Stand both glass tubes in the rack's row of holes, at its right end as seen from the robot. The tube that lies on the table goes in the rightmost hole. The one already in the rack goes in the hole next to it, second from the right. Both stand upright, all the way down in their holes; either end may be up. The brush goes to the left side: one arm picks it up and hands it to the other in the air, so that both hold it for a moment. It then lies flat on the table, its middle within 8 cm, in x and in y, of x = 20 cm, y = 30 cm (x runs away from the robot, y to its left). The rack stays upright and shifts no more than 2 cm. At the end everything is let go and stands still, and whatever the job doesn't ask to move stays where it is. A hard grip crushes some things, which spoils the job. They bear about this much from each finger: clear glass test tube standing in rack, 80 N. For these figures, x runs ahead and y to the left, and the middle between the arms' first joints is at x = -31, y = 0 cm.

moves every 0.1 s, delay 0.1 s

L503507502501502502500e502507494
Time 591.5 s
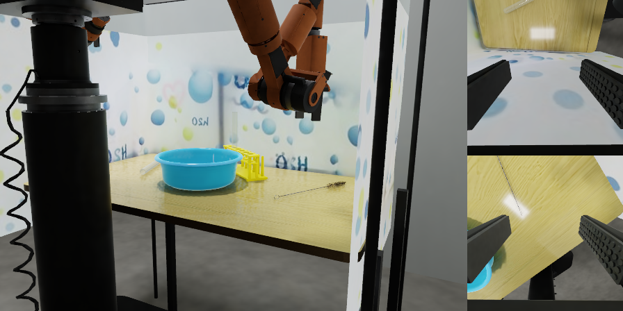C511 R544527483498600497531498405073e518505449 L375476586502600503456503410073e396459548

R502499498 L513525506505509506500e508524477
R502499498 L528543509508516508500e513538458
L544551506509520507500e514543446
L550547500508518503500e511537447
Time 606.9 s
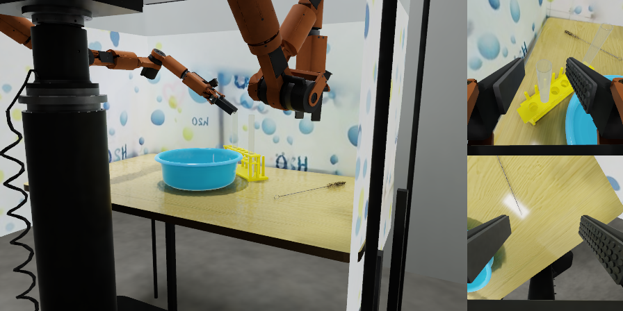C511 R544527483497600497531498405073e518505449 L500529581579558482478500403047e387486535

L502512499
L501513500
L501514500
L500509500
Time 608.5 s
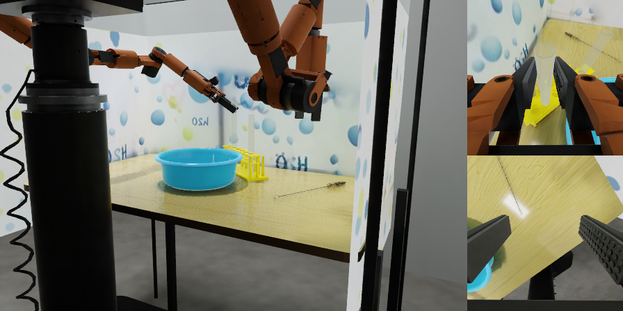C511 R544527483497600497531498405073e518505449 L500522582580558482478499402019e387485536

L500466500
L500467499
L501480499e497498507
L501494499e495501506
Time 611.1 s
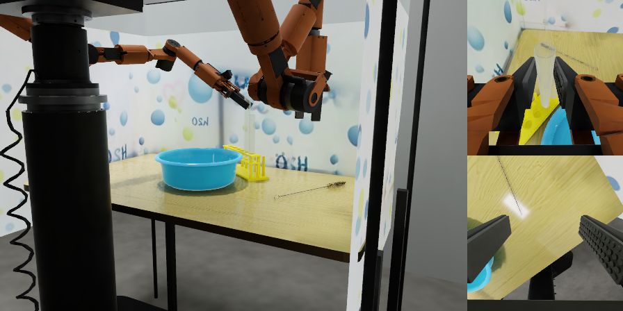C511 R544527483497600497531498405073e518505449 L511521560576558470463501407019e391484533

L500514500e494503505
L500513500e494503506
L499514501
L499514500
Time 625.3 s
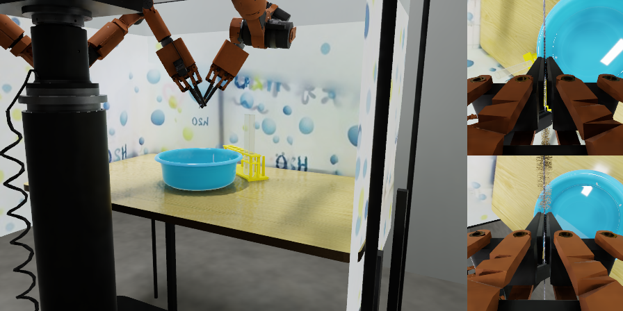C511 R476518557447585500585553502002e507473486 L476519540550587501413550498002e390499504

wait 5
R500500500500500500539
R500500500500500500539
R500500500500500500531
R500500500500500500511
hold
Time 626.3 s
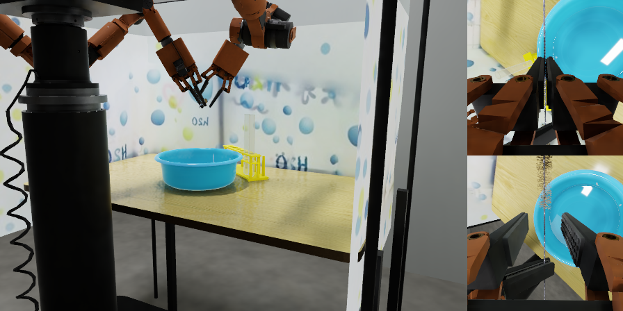C511 R476518557447585500585553502039e508472486 L477519540550587501413550499002e390499504

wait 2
R511482500
R522464500
R527457501
R528458501
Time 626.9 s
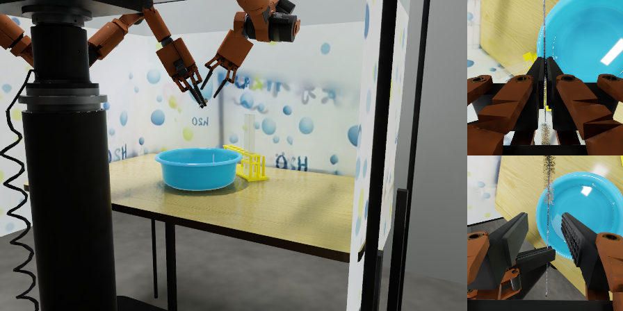C511 R482506557447585500585553503039e510467488 L477519540550587501413550499002e390499504

R516476501
R504493500e495494503
hold
hold
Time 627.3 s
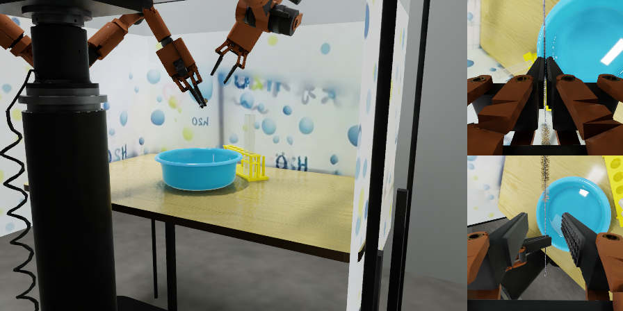C511 R487500558447585501585553502039e511461490 L477519540550587501413550499002e390499504

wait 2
L498501505500499501499e501499501
L493505518502498502499e502498501
L486510536504498503499e502497502
L476517549505497506499e503496503
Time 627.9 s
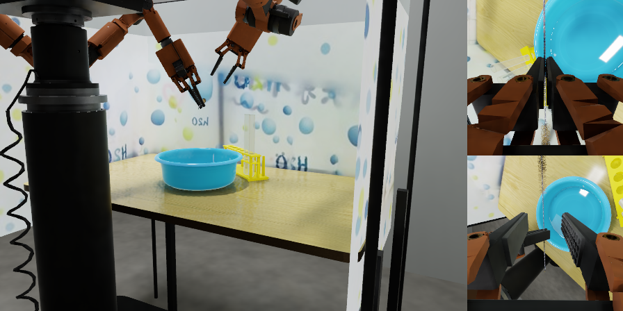C511 R487500558447585501585553502039e511461490 L473521548548588504412548499002e391498505

L465523556505496508499e503496504
L455529558504497510499e502496505
L445536556503498513499e503495506
L437540549502499515499e503495506
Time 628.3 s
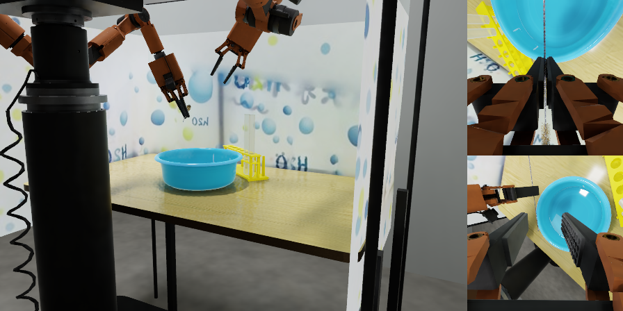C511 R487500558447585500585553502039e511461490 L454534572533594512406533499002e392496507

L432542539499501515499e502495506
L433541527497503515499e502495506
L436539517496504514499e501496506
L442535508494504513499e500497505
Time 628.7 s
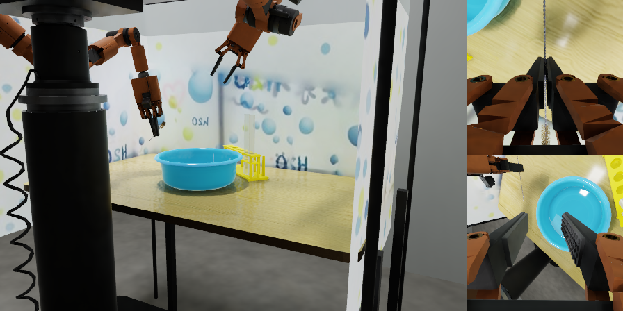C511 R487500558447585500585553502039e511461490 L425551585512599507401512503002e392494509

L451528501494505511499e501497504
L463520498496504507499e500499502
L479512498497502504499e500500501
L493505499e500499501
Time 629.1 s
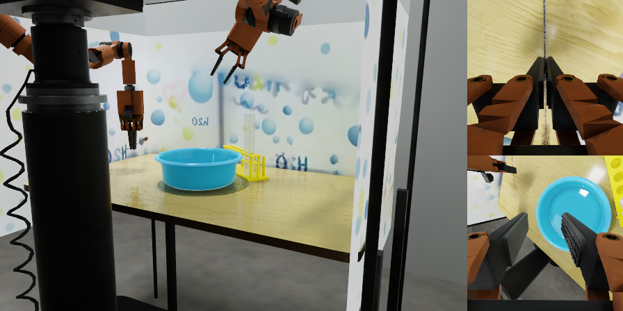C511 R487500558447585500585553502039e511461490 L408560584500600500400500508002e393494511

hold
hold
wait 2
L500506500
L500512500
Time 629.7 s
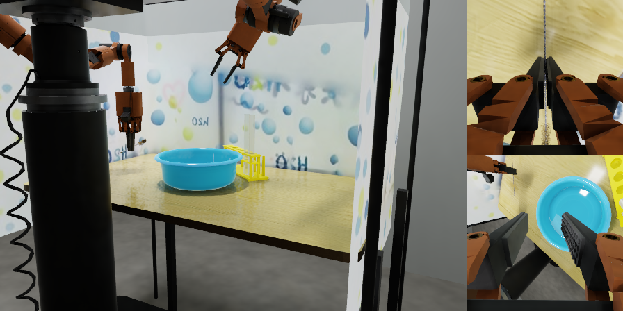C511 R487500558447585500585553502039e510461490 L408562585500600500400500509002e391494511

Re492497502 L500514500e485512503
Re492496502 L500514499e481515504
L498514500
L499514500
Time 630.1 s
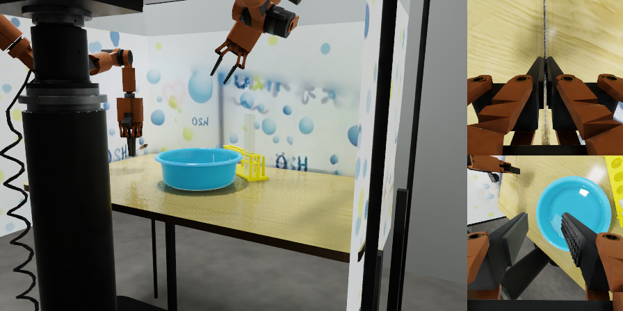C511 R486500558447585500585553503039e509461491 L409567585500600500400500509002e387498512

L500514500e485510503
L500514499e482512505
L499512500
L499512500
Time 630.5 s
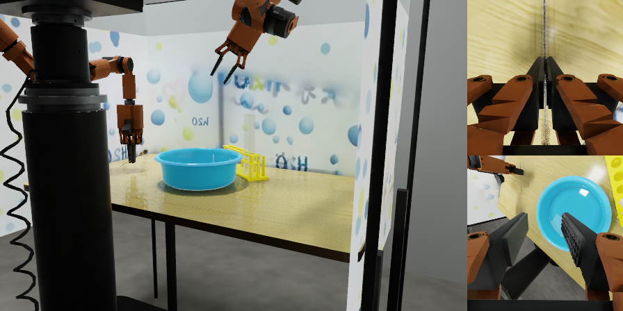C511 R487500558447585500585553502039e509461491 L409573585500600500400500509002e382501513

L500513500
L500510499e487507504
L500504500500500500535e488507505
L498501500500500500535
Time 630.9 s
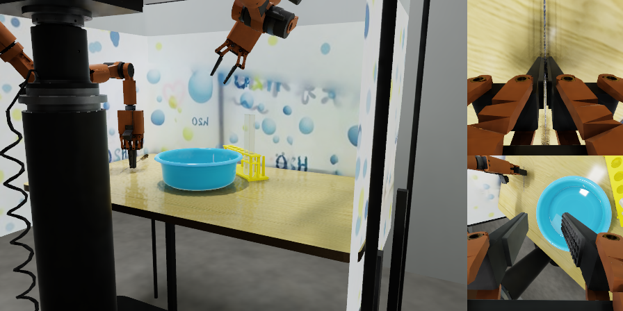C511 R487500558447585500585553502039e509461491 L409577585500600500400500509008e380502514

L499500500500500500528
L500500500500500500509
hold
hold
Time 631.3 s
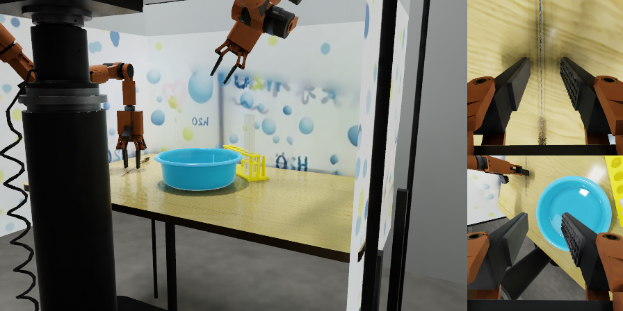C511 R487500558447585500585553502039e509461491 L408577585500600500400500509035e379503514

hold
L500479500
L500458500
L501450501
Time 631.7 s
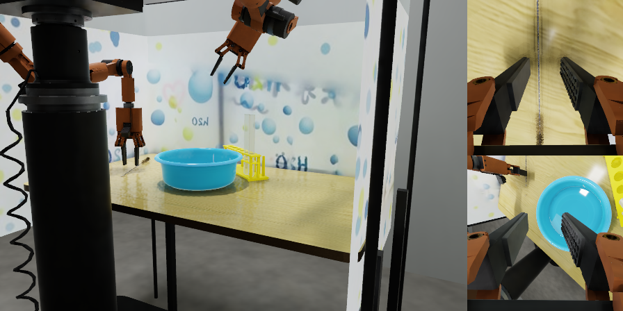C511 R487500558447585500585553502039e509461491 L408569584500600499400500508035e379502515

L501451500e500495515
L501471500e496499512
L500494501
hold
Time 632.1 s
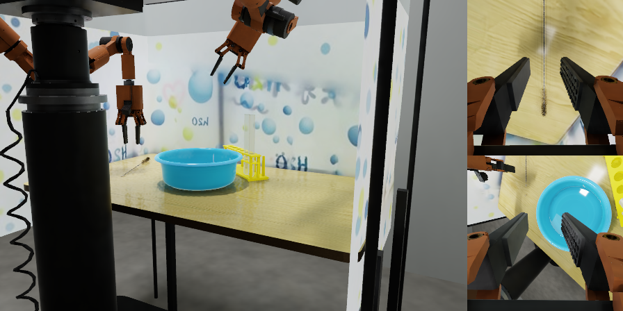C511 R487500558447585500585553502039e509461491 L409555585500600500400500509035e380500519

hold
hold
hold
hold
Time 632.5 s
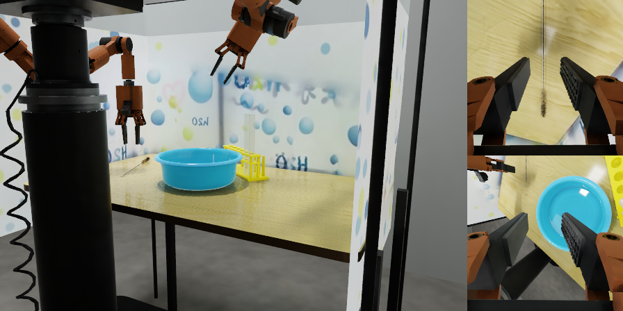C511 R487500558447585500585553502039e509461491 L409555585500600500400500509035e380500519

hold
hold
hold
hold
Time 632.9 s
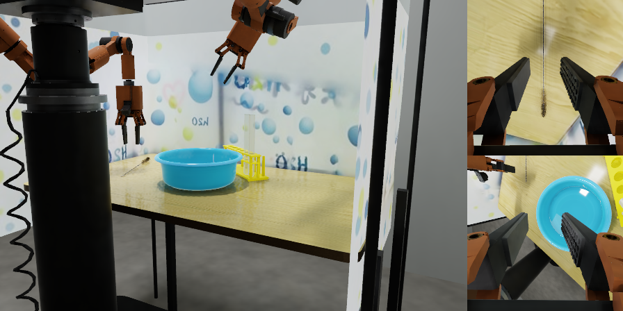C511 R487500558447585500585553502039e509461491 L409555584500600500400500509035e380500519

hold
hold
hold
hold
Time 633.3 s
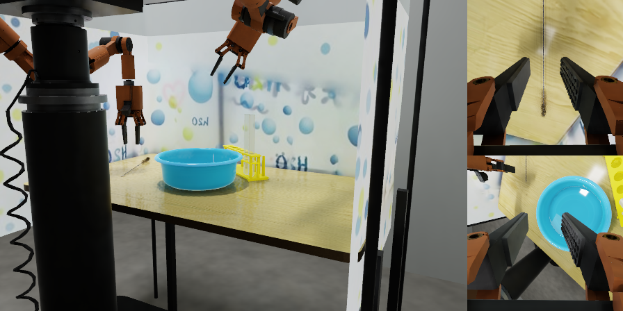C511 R487500558447585500585553502039e509461491 L409555584500600500400500509035e380500519

done
